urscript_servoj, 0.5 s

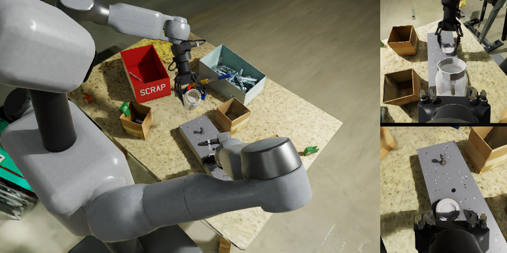R joints 70 51 -135 117 100 -10 -5, 431 -135 70, 24 40 -88, 85 -53 0, 77. L joints 124 61 -77 -77 -60 -3 65, 507 75 202, -17 -49 -86, -92 38 -3, 69. Camera -48 -480 1045, 43 44 -79, 71 -70 0
servoj([1.2230, 0.8865, -2.3640, 2.0439, 1.7441, -0.1786, -0.0875]) # right
rq_move(37) # right
servoj([2.1620, 1.0582, -1.3413, -1.3380, -1.0436, -0.0547, 1.1377]) # left
rq_move(57) # left

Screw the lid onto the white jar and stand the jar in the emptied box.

servoj([1.2004, 0.8975, -2.3522, 2.0376, 1.7480, -0.1726, -0.0699]) # right
rq_move(182) # right
rq_move(173) # left
